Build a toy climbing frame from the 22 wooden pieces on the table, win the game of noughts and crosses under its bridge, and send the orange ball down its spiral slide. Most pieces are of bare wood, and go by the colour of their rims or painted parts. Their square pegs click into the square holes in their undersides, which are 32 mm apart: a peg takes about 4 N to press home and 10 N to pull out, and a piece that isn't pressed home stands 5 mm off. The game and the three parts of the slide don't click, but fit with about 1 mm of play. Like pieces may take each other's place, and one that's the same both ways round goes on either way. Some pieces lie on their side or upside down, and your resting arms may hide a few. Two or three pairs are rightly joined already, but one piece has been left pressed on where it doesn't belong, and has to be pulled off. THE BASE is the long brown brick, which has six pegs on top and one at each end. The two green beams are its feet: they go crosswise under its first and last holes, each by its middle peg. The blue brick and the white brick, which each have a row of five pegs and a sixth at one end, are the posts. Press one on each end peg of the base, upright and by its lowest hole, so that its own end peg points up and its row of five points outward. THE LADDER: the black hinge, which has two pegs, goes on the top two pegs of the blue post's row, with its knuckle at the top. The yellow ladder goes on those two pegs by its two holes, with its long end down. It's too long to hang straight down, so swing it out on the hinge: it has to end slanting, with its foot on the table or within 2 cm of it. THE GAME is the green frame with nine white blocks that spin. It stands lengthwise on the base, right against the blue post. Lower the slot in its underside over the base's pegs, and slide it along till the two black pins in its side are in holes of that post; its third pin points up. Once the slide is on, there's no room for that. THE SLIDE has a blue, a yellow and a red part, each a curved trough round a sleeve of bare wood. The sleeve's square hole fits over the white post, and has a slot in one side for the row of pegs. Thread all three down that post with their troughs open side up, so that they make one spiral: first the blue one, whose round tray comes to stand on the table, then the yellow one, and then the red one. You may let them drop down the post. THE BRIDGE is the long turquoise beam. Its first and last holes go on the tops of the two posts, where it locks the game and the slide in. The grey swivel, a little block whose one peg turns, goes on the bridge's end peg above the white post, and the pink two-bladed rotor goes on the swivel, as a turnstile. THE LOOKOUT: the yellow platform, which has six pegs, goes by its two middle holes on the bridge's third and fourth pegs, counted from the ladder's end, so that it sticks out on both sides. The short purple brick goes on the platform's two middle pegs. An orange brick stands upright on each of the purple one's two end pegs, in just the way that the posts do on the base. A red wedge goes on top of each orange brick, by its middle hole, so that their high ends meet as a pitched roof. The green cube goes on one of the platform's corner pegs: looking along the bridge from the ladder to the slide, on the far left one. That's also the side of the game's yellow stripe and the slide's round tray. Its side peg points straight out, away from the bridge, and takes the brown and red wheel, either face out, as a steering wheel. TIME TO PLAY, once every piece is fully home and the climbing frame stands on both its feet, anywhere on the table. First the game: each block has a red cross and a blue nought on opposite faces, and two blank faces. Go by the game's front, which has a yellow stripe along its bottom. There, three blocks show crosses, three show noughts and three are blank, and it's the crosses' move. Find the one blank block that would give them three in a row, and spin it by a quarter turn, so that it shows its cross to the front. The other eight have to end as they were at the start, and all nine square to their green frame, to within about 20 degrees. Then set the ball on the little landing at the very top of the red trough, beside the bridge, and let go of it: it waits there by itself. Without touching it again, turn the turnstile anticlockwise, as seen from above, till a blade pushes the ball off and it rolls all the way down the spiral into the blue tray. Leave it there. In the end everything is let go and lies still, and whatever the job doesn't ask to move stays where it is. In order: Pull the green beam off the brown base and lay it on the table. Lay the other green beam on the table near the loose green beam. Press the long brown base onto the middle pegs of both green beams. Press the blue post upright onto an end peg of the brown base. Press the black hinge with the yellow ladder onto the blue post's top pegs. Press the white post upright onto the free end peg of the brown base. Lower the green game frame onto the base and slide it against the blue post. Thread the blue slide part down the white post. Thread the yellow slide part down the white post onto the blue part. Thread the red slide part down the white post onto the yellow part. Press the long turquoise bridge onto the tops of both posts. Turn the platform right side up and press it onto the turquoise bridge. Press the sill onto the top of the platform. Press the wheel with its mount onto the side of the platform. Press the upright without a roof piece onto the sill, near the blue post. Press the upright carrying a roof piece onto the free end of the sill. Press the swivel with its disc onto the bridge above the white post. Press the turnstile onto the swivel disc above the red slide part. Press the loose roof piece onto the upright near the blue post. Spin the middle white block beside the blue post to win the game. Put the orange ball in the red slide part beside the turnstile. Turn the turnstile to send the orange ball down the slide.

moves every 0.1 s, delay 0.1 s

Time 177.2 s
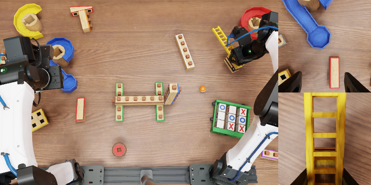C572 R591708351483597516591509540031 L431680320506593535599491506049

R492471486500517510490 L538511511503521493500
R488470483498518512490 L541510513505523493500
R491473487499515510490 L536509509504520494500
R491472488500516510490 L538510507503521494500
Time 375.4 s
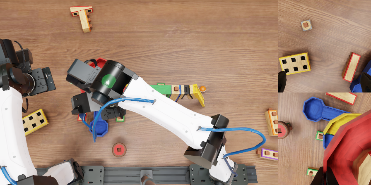C572 R475671294490599507475491596003 L418674311491595529595499532085

R499502501
R500503501
R500503501
R500503500
R500503500
R500503500
R500503500
R500503500
R500503500
R500503500
R500503500
R500503500
R500506500
R500510501
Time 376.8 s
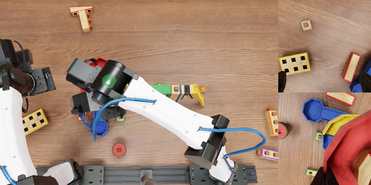C572 R475671294489599507475490596003 L418674311491595529595499532085

R502513500
R505513498499500497498
R505510498
R504508499
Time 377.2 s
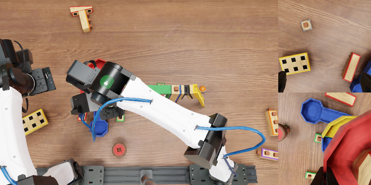C572 R474674294490599507474491596003 L418674311491595529595499532085

R505506499
R505502498
R504498497
R504498497
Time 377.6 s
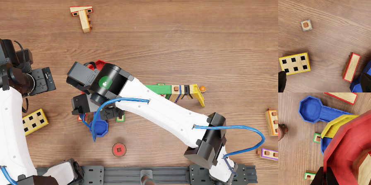C572 R474677295491599507474491596003 L418674311491595529595499532085

R504498497
R504498497
R504498497
R503498497
R502498498
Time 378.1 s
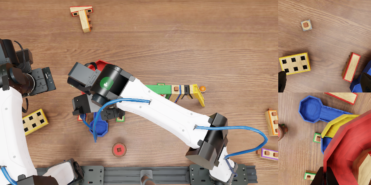C572 R475677295491599508474490596003 L418674311491595529595499532085

R502498498
R502498499
R501498499
R500498499
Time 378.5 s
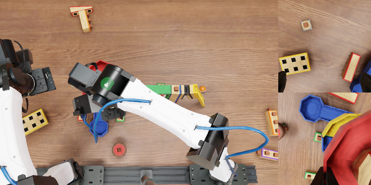C572 R475677295491599508474490596003 L418674311491595529595499532085

R500498499
R500498500
R500498500
R499498500
R499498500
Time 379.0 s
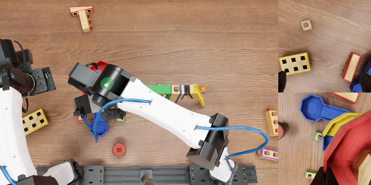C572 R476677294492599507474491596003 L418674311491595529595499532085

R499498500
R499498500
R499498500
R499498500
R499498500
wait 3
R501499503
R503499505
R504499505
R504499505
R503501505
R502503504
